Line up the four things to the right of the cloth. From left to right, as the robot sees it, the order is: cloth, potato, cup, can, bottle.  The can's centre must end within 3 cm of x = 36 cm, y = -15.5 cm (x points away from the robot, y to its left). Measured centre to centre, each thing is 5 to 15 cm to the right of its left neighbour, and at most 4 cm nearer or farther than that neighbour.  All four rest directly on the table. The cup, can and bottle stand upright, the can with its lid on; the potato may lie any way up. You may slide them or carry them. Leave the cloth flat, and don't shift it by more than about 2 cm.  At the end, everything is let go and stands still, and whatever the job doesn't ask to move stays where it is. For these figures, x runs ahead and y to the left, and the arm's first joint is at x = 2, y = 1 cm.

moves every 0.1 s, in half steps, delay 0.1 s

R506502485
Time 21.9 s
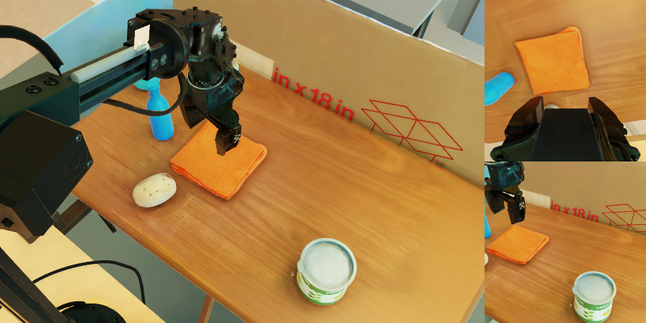C555 R491617339500600503432497573051

R510502467500502498500
R528508432504506496500
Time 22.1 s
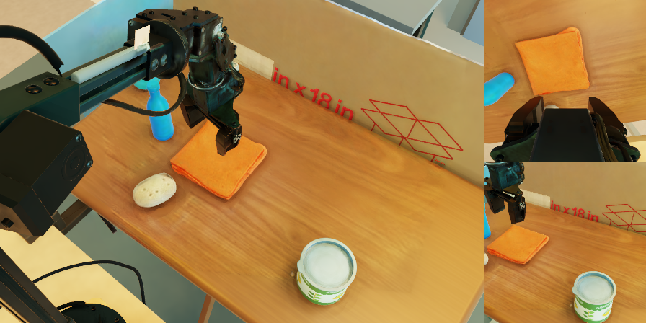C555 R491618338500600503432497574051

R541512401505508493500
R552514377505512493493
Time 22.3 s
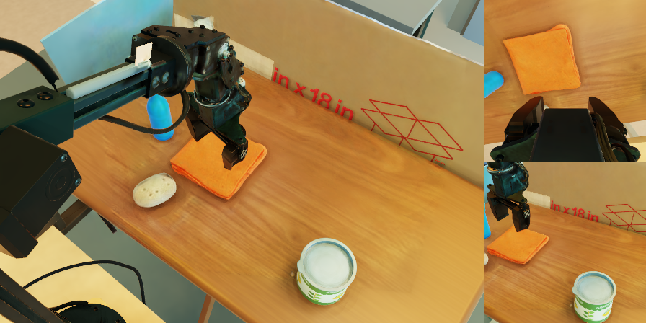C555 R494619332501600505432497574051

R556514371505514491493
R557514367507518491492
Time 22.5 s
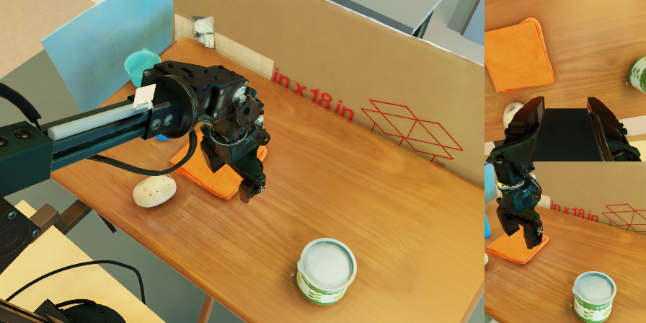C555 R500621321505600508433498574047

R555516367507516493495
R547516382505518493495
